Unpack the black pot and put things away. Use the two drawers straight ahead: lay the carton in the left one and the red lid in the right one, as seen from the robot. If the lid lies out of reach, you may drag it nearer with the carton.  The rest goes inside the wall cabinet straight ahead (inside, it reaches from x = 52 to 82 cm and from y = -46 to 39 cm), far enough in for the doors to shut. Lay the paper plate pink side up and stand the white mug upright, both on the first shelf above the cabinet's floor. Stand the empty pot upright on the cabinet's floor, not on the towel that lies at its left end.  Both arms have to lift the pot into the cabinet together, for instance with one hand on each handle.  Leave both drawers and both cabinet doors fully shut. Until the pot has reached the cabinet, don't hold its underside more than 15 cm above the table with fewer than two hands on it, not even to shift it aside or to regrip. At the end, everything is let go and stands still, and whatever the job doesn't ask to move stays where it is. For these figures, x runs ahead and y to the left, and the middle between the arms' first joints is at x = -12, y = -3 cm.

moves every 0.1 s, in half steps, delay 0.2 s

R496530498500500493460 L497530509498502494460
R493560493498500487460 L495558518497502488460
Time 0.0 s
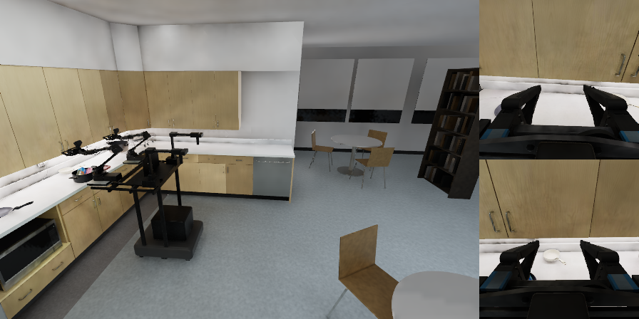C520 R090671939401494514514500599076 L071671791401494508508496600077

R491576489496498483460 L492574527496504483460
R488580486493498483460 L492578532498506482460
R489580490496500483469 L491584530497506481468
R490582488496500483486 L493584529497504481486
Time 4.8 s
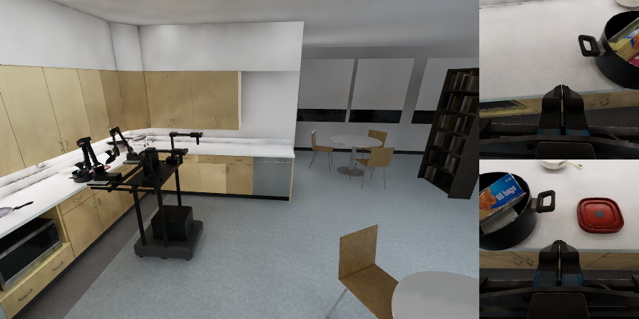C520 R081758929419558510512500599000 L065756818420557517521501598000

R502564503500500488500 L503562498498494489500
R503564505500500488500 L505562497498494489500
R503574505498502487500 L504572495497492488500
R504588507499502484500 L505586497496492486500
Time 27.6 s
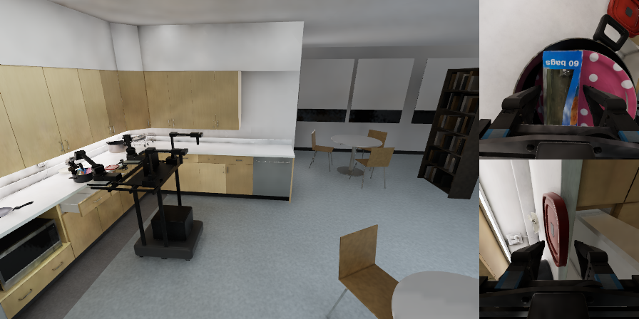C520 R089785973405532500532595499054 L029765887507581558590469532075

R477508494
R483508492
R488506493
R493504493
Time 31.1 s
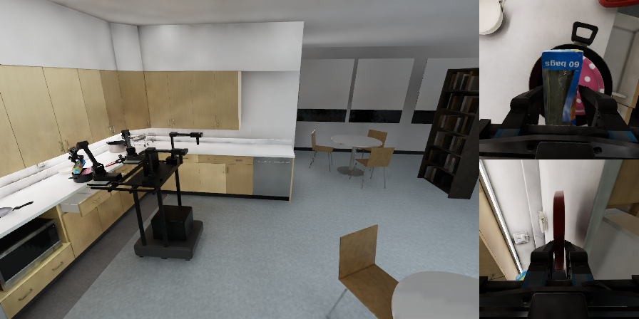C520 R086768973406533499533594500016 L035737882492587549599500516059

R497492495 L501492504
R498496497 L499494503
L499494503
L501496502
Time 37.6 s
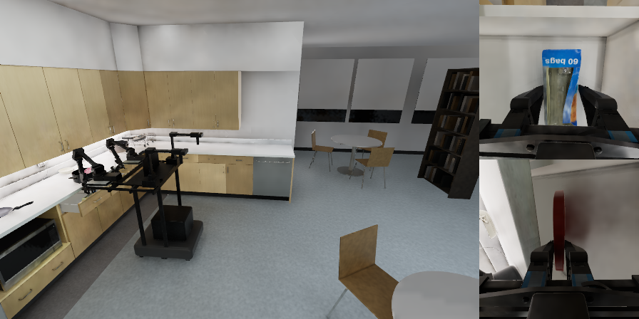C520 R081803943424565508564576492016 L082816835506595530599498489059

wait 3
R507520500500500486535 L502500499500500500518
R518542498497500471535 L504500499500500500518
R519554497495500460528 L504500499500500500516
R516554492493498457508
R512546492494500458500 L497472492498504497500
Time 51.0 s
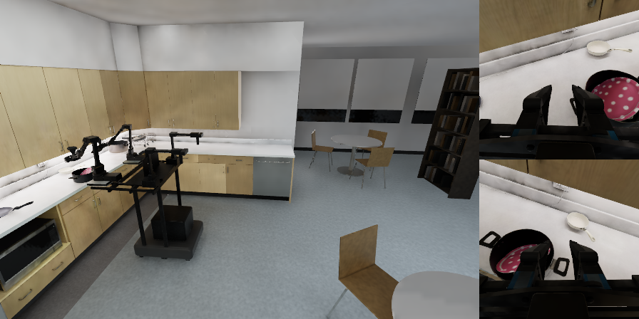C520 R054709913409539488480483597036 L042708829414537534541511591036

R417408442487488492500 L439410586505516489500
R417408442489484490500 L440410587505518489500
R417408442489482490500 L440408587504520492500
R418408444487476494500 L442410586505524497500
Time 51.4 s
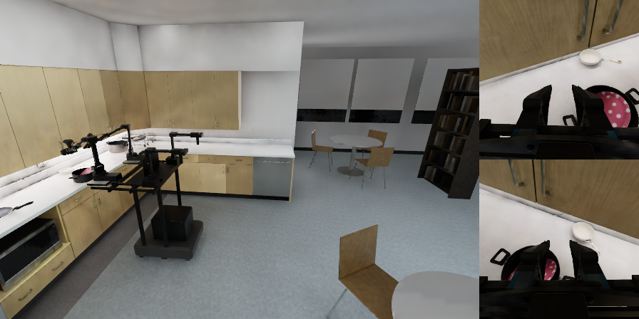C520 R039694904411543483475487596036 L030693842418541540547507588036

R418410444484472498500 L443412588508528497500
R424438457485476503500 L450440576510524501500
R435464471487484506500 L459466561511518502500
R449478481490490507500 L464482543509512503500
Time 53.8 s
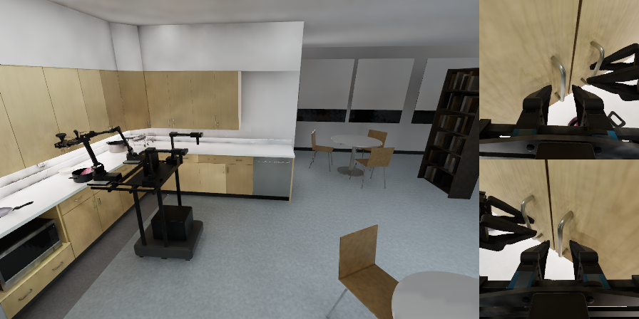C520 R009683886418538457453500588036 L008682869431537562566499575036

R503488501 L503496501
R502494499 L502498503
hold
hold
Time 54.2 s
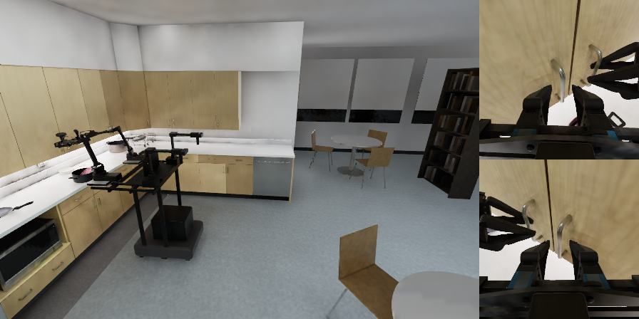C520 R010681886418537456453499588036 L008680868430536562566499575036

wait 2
R500500500500500500464 L500500500500500500465
R500502500500500500464 L500500500500500500465
R500502500500500500478 L500502500500500500478
R500502500500498500494 L500500500500500500494
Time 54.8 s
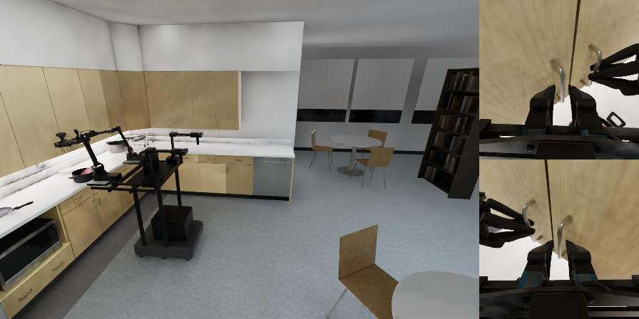C520 R010681886418537456453499588015 L008680869431537562566500575015

R498502501500500500494 L500500500502498499494
R498502501500500500494 L500502500502498499494
hold
hold
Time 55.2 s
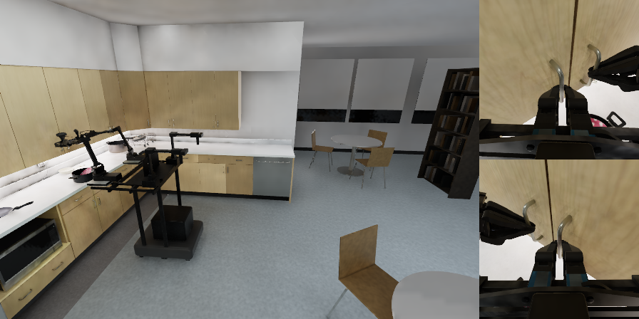C520 R010681886418537456453500588008 L008680869431537562567500575007

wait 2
R529500500502504499494 L526502492501496497494
R560500501502506496494 L553502482498494497494
R559500499 L552502485
R565502505502504496494 L556500480498494497494
R575502508502506496494 L563502475498492497494
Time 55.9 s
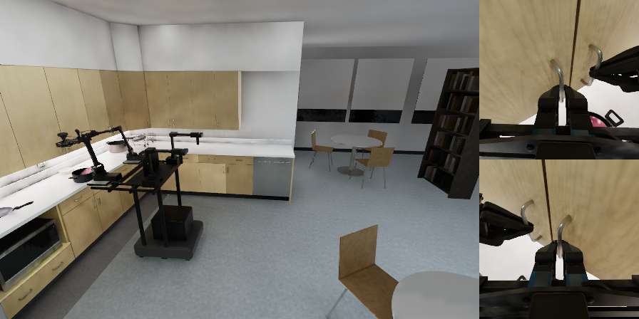C520 R014681886417538458455500589008 L013680868430537560565500576007

R578500509502508496494 L566502473498494497494
R581500514504508495494 L568502469498494497494
R583502517504508495494 L570502464498492497494
R581500518504508495494 L567502463498492497494
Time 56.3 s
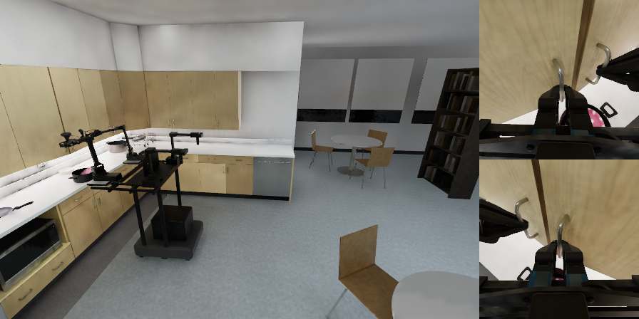C520 R026681886417540461458500591008 L024680864428539557562500578007

R582502523504508495494 L566502459497492495494
R582502527505508497494 L565504457497492495494
R578504528503508498494 L561504458496492498494
R576500532503508498494 L560502453496492498494
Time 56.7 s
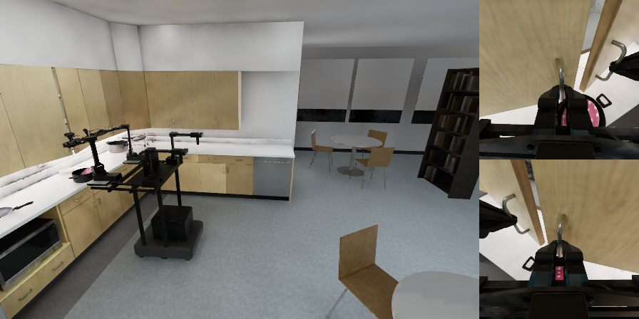C520 R040681889417543466462500592008 L036680859427542554559499581008

R577504533504508495494 L561504450496492498494
R574502535504508495494 L556504451496492498494
R572504541505510497494 L554504448496492498494
R573504545505510497494 L554504443498490497494
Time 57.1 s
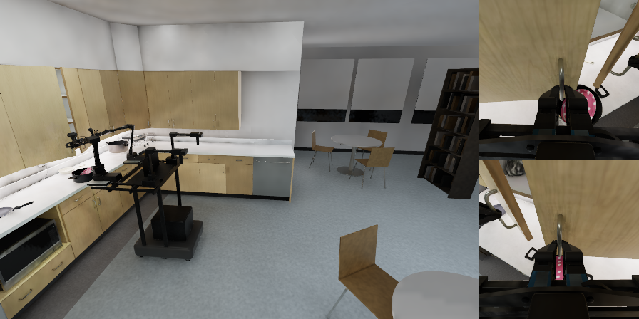C520 R054681893416545470466500594008 L047680851426544550556500583007

R570506545505508497494 L552504444498490497494
R566504550504510495494 L547506440497490495494
R566506553504510495494 L546506436497490495494
R561504553504510495494 L543506438497490495494
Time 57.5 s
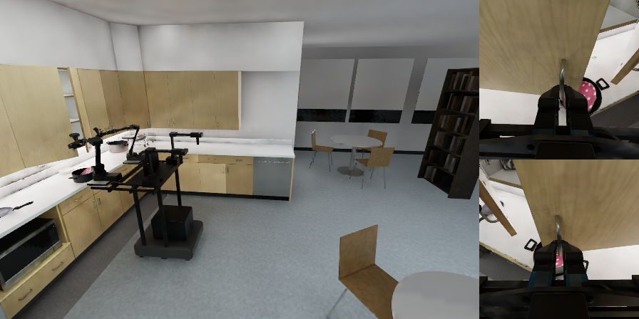C520 R067680899416548474471500596008 L057680843424546546552500586007

R559506557502510496494 L541506435497490495494
R560506561504510495494 L540508433497490495494
R555506562504510495494 L536506435498490497494
R553508566504512495494 L532508431497490495494
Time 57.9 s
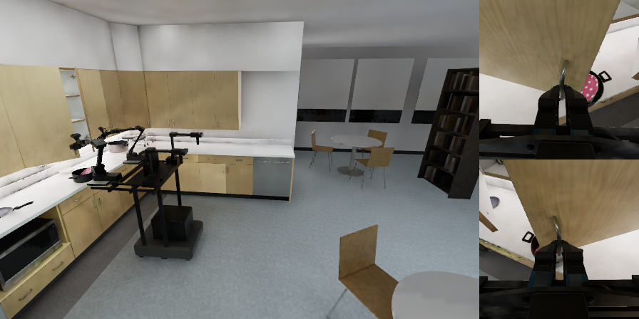C520 R078680907416550478475500597008 L067680833424549542548500588007

R548508566503512493494 L529508431497490495494
R543512562503512493494 L525510436497490495494
R527512549501510494494 L513510453498492494494
R517512541502508496494 L508510461498492494494
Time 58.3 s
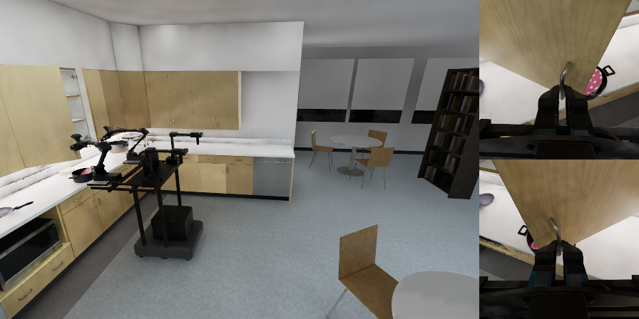C520 R089680917416552482479500598008 L074679822423550539545500589007

R514512539501506494494 L505512463498492494494
R513512537501508494494 L503510465499492496494
R510514534501508494494 L502510470498494497494
R505514530501506494494 L499512472497494495494
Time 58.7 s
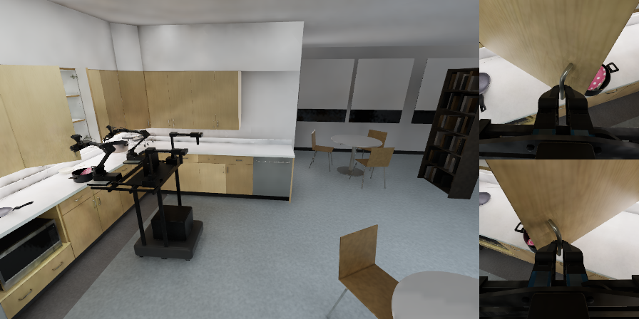C520 R094679922416552484481500598008 L078679815422551536542500591007

R504514528501506494494 L496512476497496495494
R503514527501506494494 L496512479498496494494
R502512525501506494494 L494512480499496496494
R502514525501506494494 L495512482499496496494
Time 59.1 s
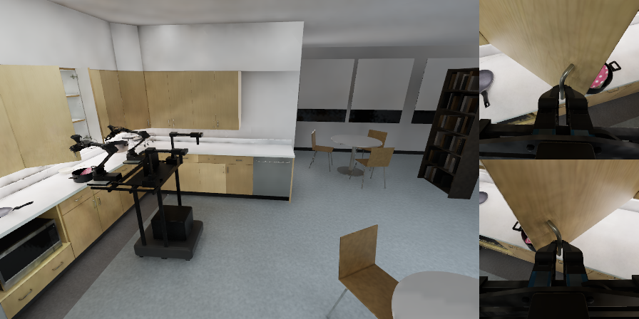C520 R097679925416553485483500598008 L080679811422552535541500591007

R500514522501506494494 L495512484498496497494
R497514517501504494494 L492514488498496494494
R494514513501502494494 L488512493
R492514513 L488514496
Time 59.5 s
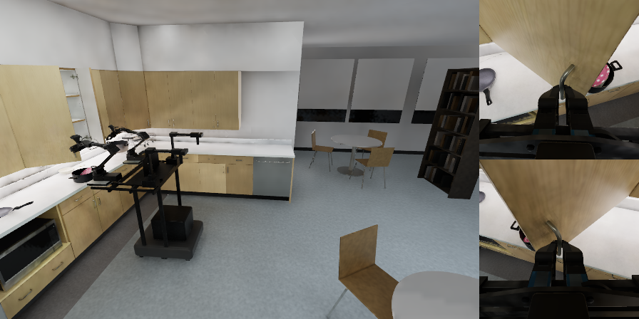C520 R098679927416553487484500599008 L081679809422552534540500592007

R493514512 L487514499
R492514513501504494494 L489514498
R492512510 L489514498
R492514510 L489512498
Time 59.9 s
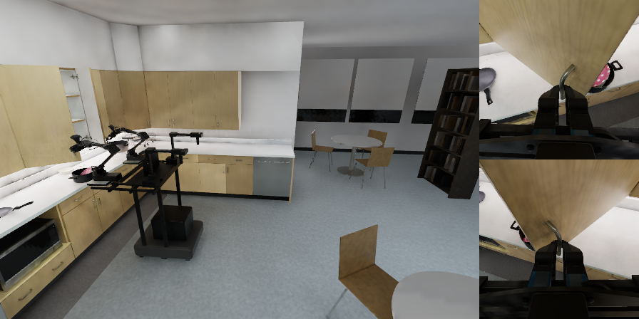C520 R098679928416553487484500599008 L081679809422552534540500592007

R492512510 L489512498
R492514510 L489510498
R492512510 L489510498
R492512510 L491512497
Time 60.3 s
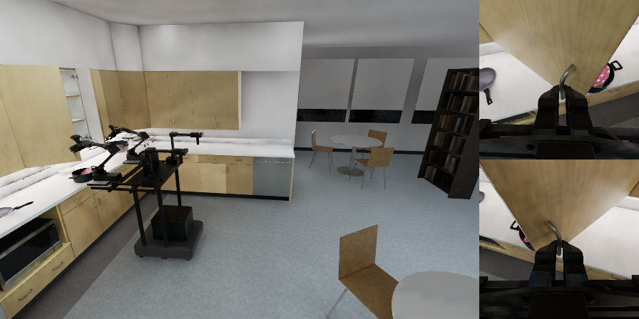C520 R098679928416553487484500599008 L081679809422552534540500592007

R492512510499502496524 L491512497498498497524
R493514512499502496524 L489510498498498497524
R494512509497502495518 L491512497498498497518
R499510496497498495500 L494508499
R501508490 L499504498
R502502492
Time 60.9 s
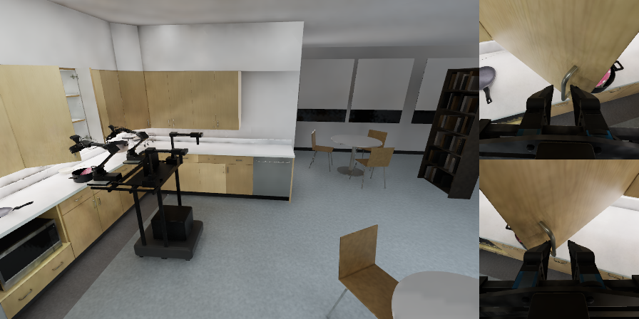C520 R097680930416554490487498599030 L080680808422553533538499592029

R501504494
hold
hold
R531506492501500490500 L529504500496500491500
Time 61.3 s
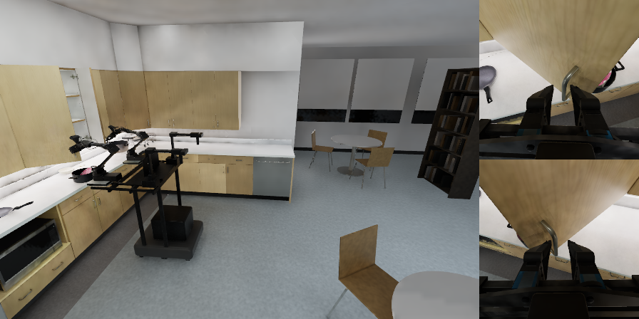C520 R098681929417555488485499599030 L080680808422553533538499592029

R559510488501500480500 L555508497492498481500
R553506489502500482500 L552502502493500486500
R545504485503502479500 L547498510492502491500
R544504476504504473500 L548496514494500494500
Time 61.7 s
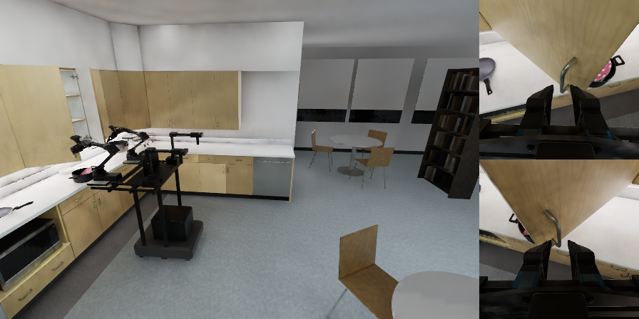C520 R103682928422561488486501599030 L085681808425559530536498593029

R540502469508502476500 L548496526
R531500470512502482500 L541494530496502501500
R522500476513502494500 L533496531495500503500
R520500475514502503500 L528496532496498505500
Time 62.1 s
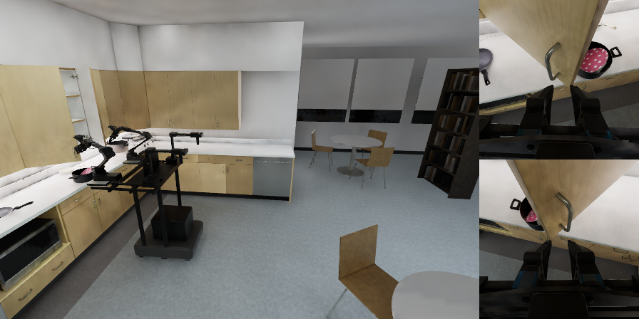C520 R111683923431572491490503599030 L093682811429564528535498594029

R512498478510502512500 L514494543497492509500
R508500476509500518500 L499494553496488512500
R495504477505502523500 L480494564497482517500
R484502472505504526500 L463492567497478521500
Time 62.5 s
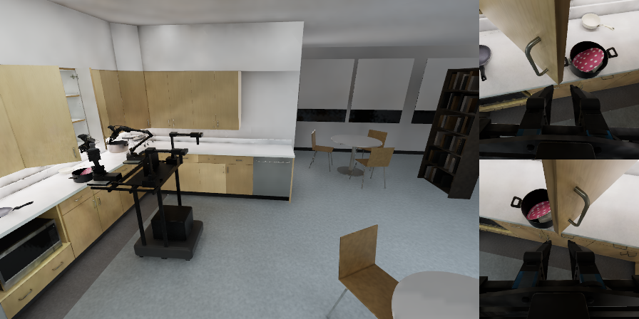C520 R114682918430571494492500600030 L097682818427563526531497595029

R481502479504504521500 L463492553498480518500
R466502467508512519500 L462492551498480518500
R450504461508522519500 L458490552502478521500
R451506458509520518500 L462492551502482518500
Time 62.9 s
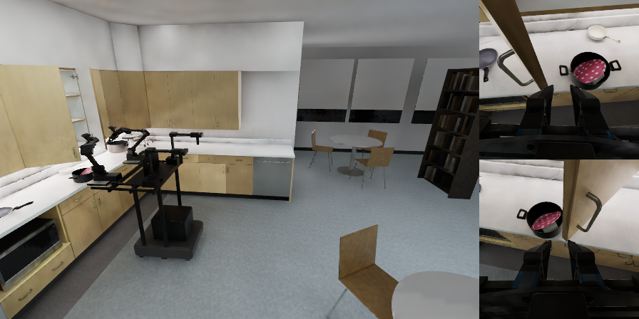C520 R112681912421561495495502600030 L092682828419557516519500598029

R445502460510522519500 L453490531500480519500
R436496458507524522500 L444488513500476522500
R443492464506522520500 L445488500502478521500
R436490490507524522500 L444486480500476522500
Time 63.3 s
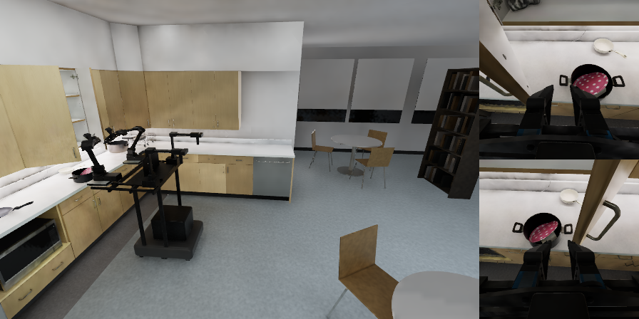C520 R104683904416554508509499600030 L085682836413549506507500600029

R426488515508530526500 L443486464499474524500
R439488523507524522500 L455484465500480519500
R458486542506522520500 L489488450499486513500
R471486557506522520500 L517490434499492510500
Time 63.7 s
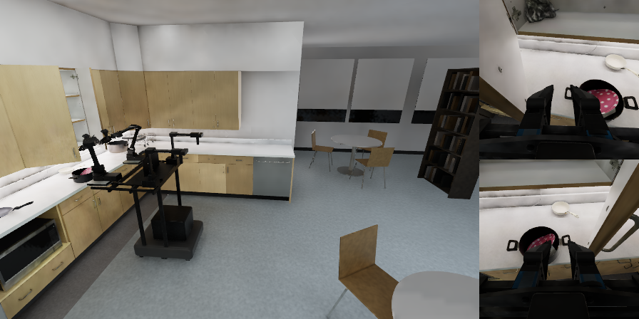C520 R093683901413545522524498597030 L075682834409540493492500600029

R481490555507518517500 L523492440500494507500
R511496560507512510500 L524494439500496507500
R536498565507506507500 L527498432499496506500
R538494561504504507500 L526498442
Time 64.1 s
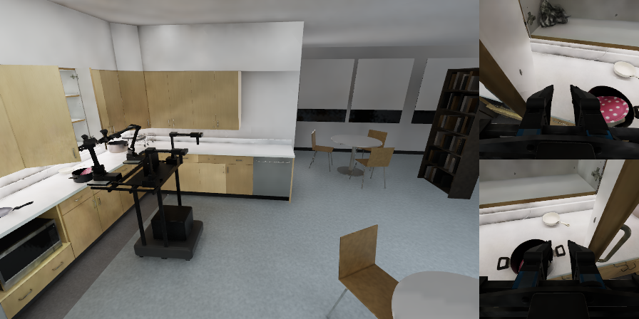C520 R089682908413537532535500594030 L076681825408537488487500599029

R539496570506508506500 L525498436498496504500
R541496573508506504500 L525500429496496505500
R536498565508506504500 L520502436496496505500
R535500568505506504500 L517502434496496505500
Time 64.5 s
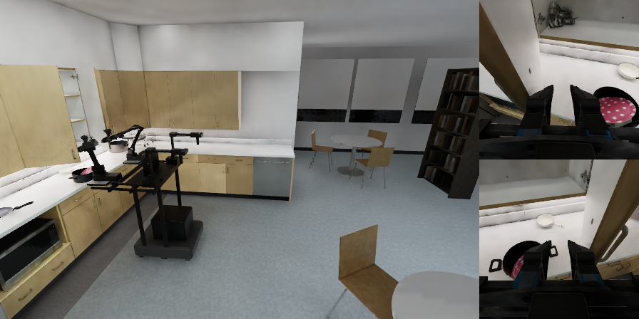C520 R095681917413534535537500593030 L080680815407535486485499599029

R535502575507506503500 L515502428496496505500
R528502568507506503500 L511504433495494503500
R526504572508506504500 L510504431497494502500
R527504578508506504500 L509506427498494504500
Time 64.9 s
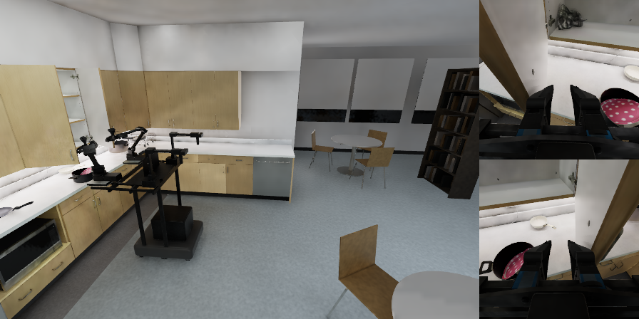C520 R101681928413533537540501592030 L083680805407533484483499599029

R522504569505506504500 L507506433498494504500
R517504563507506503500 L504506437495496503500
R515506555506506501500 L502504441495496503500
R514506551506506501500 L501506444497496502500
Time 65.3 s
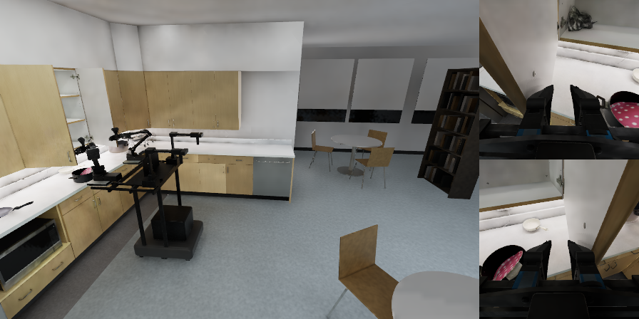C520 R105681939414531540543501591030 L084680794407532482480498598029

R510506541506504501500 L502506456
R506506532506502501500 L503506465497496502500
R505506526506502498500 L502508470
R504508521506502498500 L501508476
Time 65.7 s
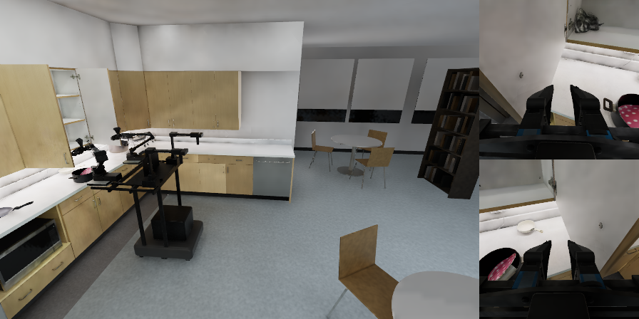C520 R107680947415530542545501589030 L084679786407531480478498598029

R504508517 L502508477
R504508517 L500508478
R504508517 L501510480
R505508518 L500510478498498501500
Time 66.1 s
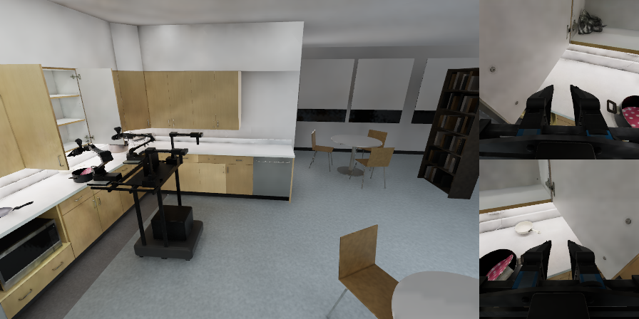C520 R107680950415529543545500589030 L084679782407530479478499597029

R503510512 L502510484
R503510508 L502510492
R500510500 L503510498
R501512502 L502512499
